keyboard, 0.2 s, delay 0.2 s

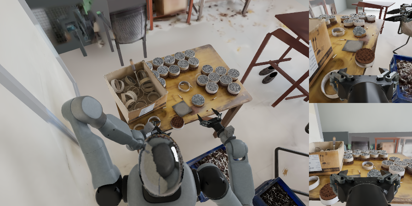R 283 998 553, -37 25 90, 93 1 38, 101. L 46 1088 490, 59 62 52, 66 0 -75, 101. Camera 1159, -2 85 53, 100 3 0

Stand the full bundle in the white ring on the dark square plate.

L> d1 f1
